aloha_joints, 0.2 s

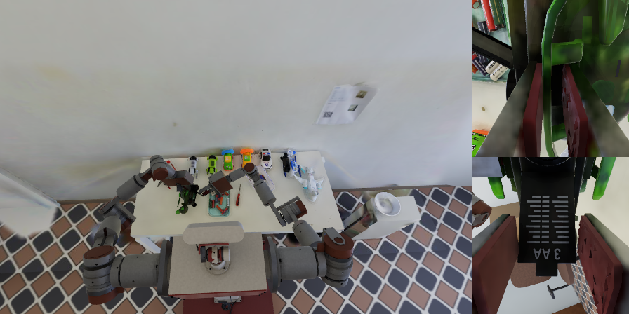R joints 142 -98 -117 -33 89 87 4, 442 110 121, -33 90 -30, -5 -33 -94, 31. L joints -129 -73 143 -106 -56 97 122, 463 193 139, -5 -34 -94, 13 93 -34, 9. Camera -123 -46 1410, 52 -3 -85, -5 -100 0
[-2.260, -1.273, 2.497, -1.857, -0.984, 1.696, 2.132, 0.11, 2.479, -1.718, -2.036, -0.572, 1.551, 1.510, 0.066, 0.37]

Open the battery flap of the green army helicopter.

[-2.260, -1.273, 2.496, -1.858, -0.982, 1.699, 2.129, 0.00, 2.486, -1.717, -2.035, -0.564, 1.553, 1.520, 0.062, 0.68]
